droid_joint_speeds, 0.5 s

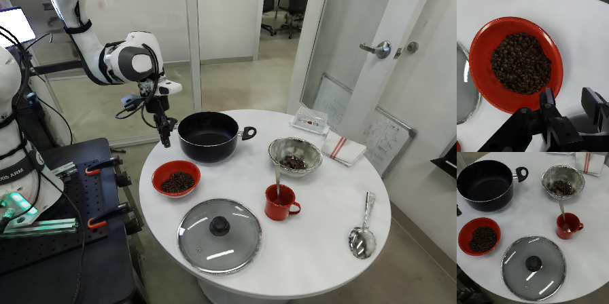R joints 59 21 -34 -151 -13 160 39, 374 111 132, 0 -29 -96, 0 96 -29, 35. Camera 259 -576 649, 36 68 -64, 90 -44 3

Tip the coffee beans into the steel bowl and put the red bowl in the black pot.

[-0.30, 0.42, 0.24, 0.10, 0.03, 0.35, -0.01, 0.60]
